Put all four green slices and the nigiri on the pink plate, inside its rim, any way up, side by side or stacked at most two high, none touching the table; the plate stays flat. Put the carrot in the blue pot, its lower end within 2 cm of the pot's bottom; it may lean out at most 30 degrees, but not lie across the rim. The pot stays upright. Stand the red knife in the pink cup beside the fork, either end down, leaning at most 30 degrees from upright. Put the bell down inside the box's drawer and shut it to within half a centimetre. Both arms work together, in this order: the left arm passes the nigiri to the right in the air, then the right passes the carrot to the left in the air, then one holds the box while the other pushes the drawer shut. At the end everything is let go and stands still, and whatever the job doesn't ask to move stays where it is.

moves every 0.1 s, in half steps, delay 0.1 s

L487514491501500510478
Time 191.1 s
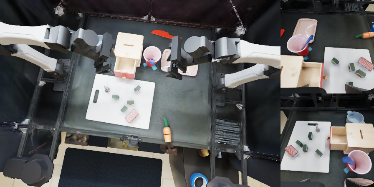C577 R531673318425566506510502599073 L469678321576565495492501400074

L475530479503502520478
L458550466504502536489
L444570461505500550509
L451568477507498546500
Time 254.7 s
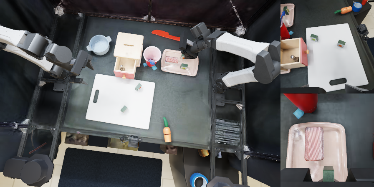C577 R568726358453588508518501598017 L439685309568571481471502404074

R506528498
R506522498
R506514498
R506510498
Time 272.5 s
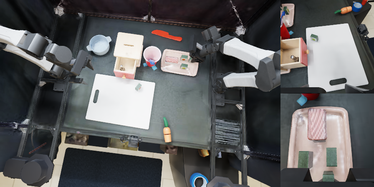C577 R579729354448585506519505598017 L439685309568571481471502404074

R492500508506498506490
R492498508506498506490
R492498508506498506490
R493498510506498506490
R493498510506498506490
R492498508506498506490
R492498508506498506490
R492498508506498506490
R493498510506498506520
R492498508504498506520
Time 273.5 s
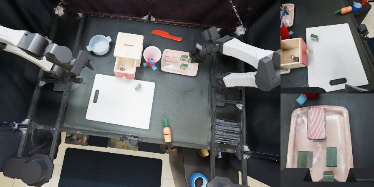C577 R579730354448585506519505598018 L439685309568571481471502404074

R492498508504498506520
R492492508504498506500
R492490508504498506500
R494492504504498504500
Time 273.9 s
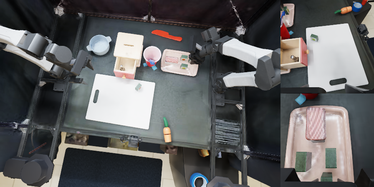C577 R578731355447584507518504598038 L439685309568571481471502404074

R496492502
R502462502
R508434500
R508406492
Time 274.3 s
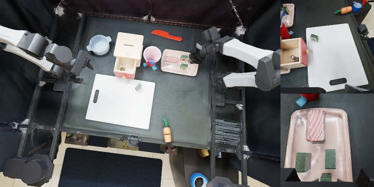C577 R578729355446584507518503598038 L439685309568571481471502404074

R505394484498502500500
R491424450494506496500
R481458419488512493500
R483488419485512491500
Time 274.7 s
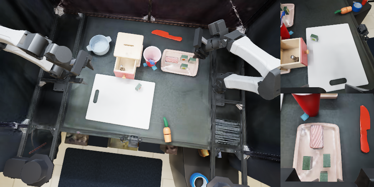C577 R575713353442581512517497599038 L439685309568571481471502404074

R480500427485520489529
R476510435485526487529
R464512430489528487517
R473508451493528490500
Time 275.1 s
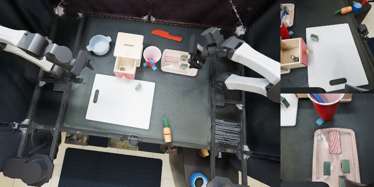C577 R569711342445583509518501598068 L439685309568571481471502404074

R466504466498532494500
R456502470500534496500
R440500461500532494500
R450498473500528496500
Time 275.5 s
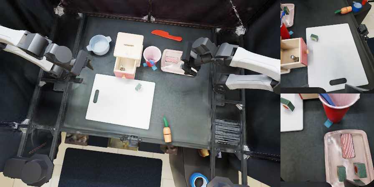C577 R563712333448585510524503597066 L439685309568571481471502404074

R443490481502530500500
R431480480504530504500
R416480471504528504500
R431482476504524504500
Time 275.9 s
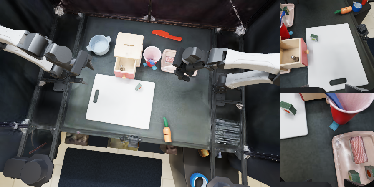C577 R555713326453587513531502595066 L439685309568571481471502404074

R431484480504526504500
R429484478504526504500
R416486469502526502500
R433486476502522504500
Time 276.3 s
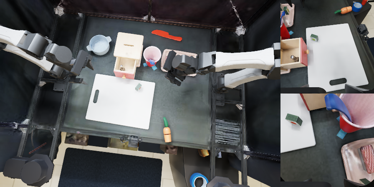C577 R545713320454587517538502593066 L439685309568571481471502404074

R433486478502522504500
R431488478502522502500
R416490469502522500500
R436494474502518498500
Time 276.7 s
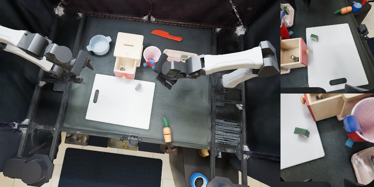C577 R533711316454587520544502590066 L439685309568571481471502404074

R443496477502520496500
R443496481504520494500
R427496478504522494500
R445498481504518496500
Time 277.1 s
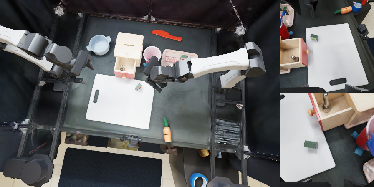C577 R521710311456587523550503587066 L439685309568571481471502404074

R449502487502518494500
R454504495504516492500
R446506495504516492500
R454508495504514492500
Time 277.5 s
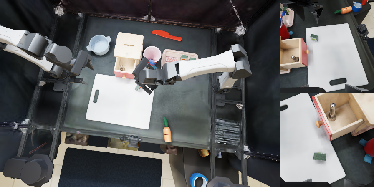C577 R510710309457587525555503583066 L439685309568571481471502404074

R480508495504510492500
R490514497504508492500
R496522498504508492500
R490526499504506494500
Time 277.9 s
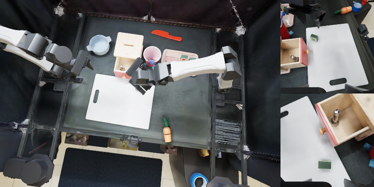C577 R504711309459587526559503581066 L439685309568571481471502404074

R490528499504506494500
R488522501504506496500
R484518501504506498500
R482516501504506500500
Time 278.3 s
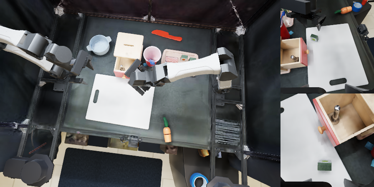C577 R504714309462588527559501581066 L439685309568571481471502404074

R482516501504506500500
R484512501504506502500
R484506501504504502500
R486502501504504502500
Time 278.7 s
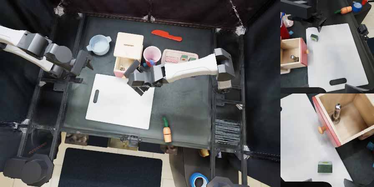C577 R503716309463589527560501580066 L439685309568571481471502404074

R488502501
R488504501
R490504501
R492506500
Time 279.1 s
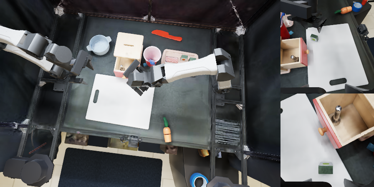C577 R502716309462588528560501580066 L439685309568571481471502404074

R496504498
hold
R500498496
hold
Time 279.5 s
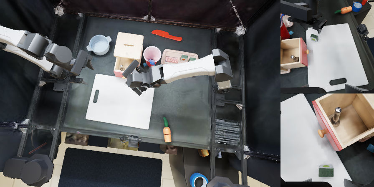C577 R501716309462588530561500579066 L439685309568571481471502404074

hold
R504502500
R504502500
R504502500
R504502500
R504502500
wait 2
R498520500
R492536502
R490548503
R490550503
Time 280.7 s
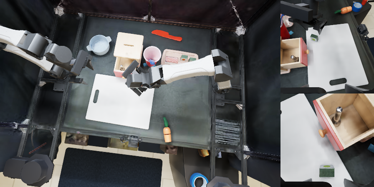C577 R500718309463588530561499579066 L439685309568571481471502404074

R492546504
R490536505
R490528505
R490528505
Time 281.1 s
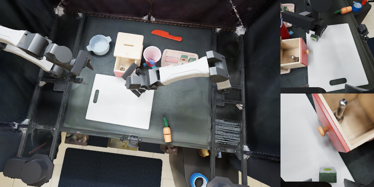C577 R500723309464588530561499579066 L439685309568571481471502404074

R492530506
R494532506
R496530506
R498522504
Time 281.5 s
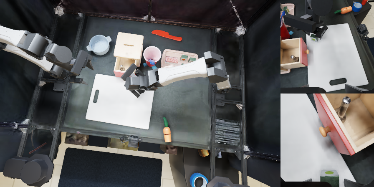C577 R499726309463588530561499579066 L439685309568571481471502404074

R498516504
R498514504
R500514504
R502514504
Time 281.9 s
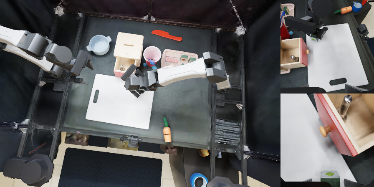C577 R498727309462588530561500579066 L439685309568571481471502404074

R502512504
R500506504
R498502502
hold
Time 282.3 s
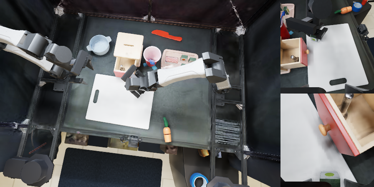C577 R499729309462588530561499579066 L439685309568571481471502404074

hold
hold
hold
hold
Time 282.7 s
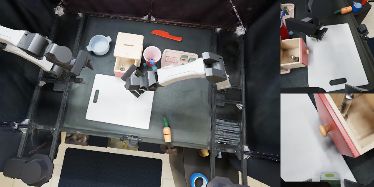C577 R498729309462588529561500579066 L439685309568571481471502404074

hold
hold
R502500500500500500460
R502500500500500500460
R500500500500500500460
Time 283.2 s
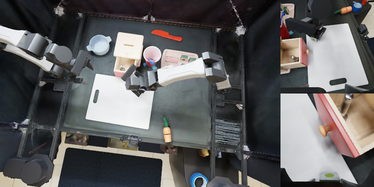C577 R499729309462588529561500579034 L439685309568571481471502404074

R498498500500500500467
R498498500500500500468
R500498500500500500468
R498498500
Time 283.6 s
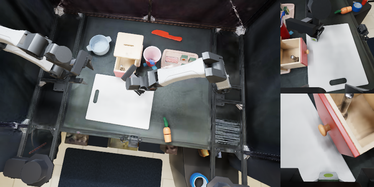C577 R499729309462588529561500579033 L439685309568571481471502404074

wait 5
R500470500
R500442500
R514418499500512502490
R528404500500524502490
R562412503500538502490
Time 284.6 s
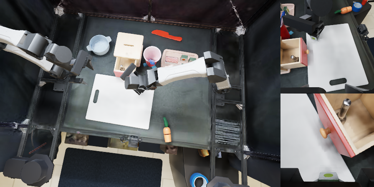C577 R499724309464589530562499578033 L439685309568571481471502404074

R582416503502546504490
R568430504502538506490
R577448510502538506490
R583466517502542504490
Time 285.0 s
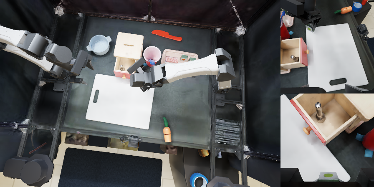C577 R508714310470588536576500564033 L439685309568571481471502404074

R577476518502536502490
R576472528502538504490
R572468536502542508490
R564472534504536506490
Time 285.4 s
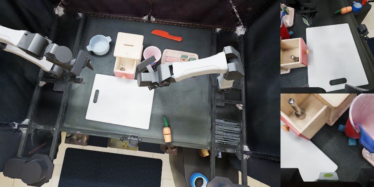C577 R519713312479589540586498551033 L439685309568571481471502404074

R567472546504540506490
R569476550504542506490
R563480545504538506490
R567480550504540506490
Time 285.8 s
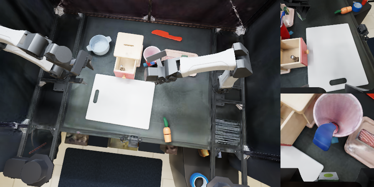C577 R527711318486589544593497536033 L439685309568571481471502404074

R565482554504542508490
R557486547504534506490
R555488555504538506490
R552492561504540506490
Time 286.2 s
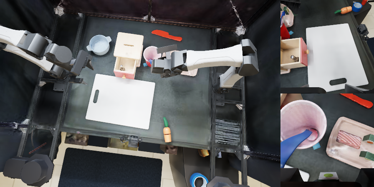C577 R536711326495589546598497518033 L439685309568571481471502404074

R545494552504534506490
R541496554504532506490
R529498548504528506490
R525500547504526506490
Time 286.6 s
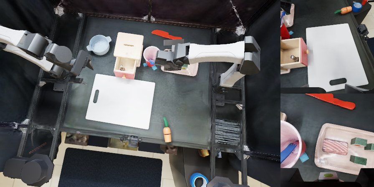C577 R542712334503589546600496501033 L439685309568571481471502404074

R518500541506524506490
R514508527506518506490
R507514518506512506490
R507516516504510506490
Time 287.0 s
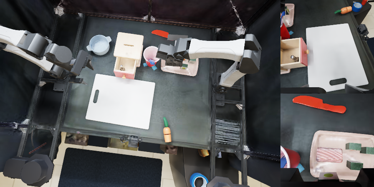C577 R544713340508588546599496491033 L439685309568571481471502404074

R503516516504510506490
R499514516504510506490
R499516514504510506490
R501520512504508504490
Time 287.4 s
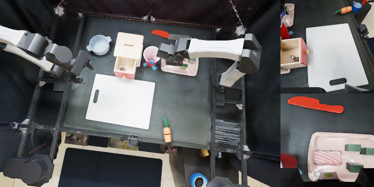C577 R545715342509588546599497487033 L439685309568571481471502404074

R503518510504508502490
R500512508504506502490
R498506506504504504490
R500502506504504504490
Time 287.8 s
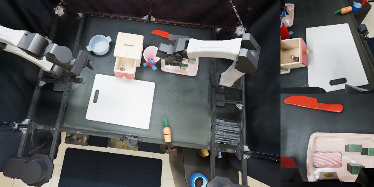C577 R545717342510589545599497485033 L439685309568571481471502404074

R500502506504504504490
R502502506504504504490
R502502506504504504490
R500498504
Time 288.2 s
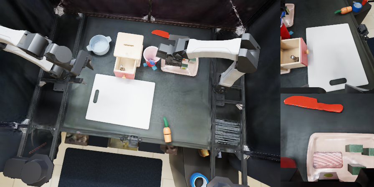C577 R545718342510588546599497484033 L439685309568571481471502404074

R498494504
R496492502
R498492500
R500492500
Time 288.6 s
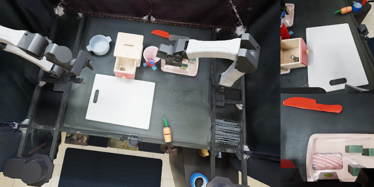C577 R545718343510588547598498483033 L439685309568571481471502404074

R500494500
R500496500
hold
hold
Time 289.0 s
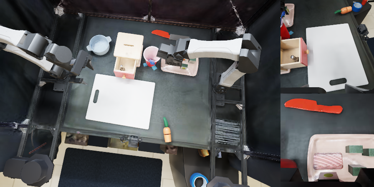C577 R545717343509588547598499483033 L439685309568571481471502404074

hold
R498510496
R496518494
R496536494
R496546494
R498552496
R494548496
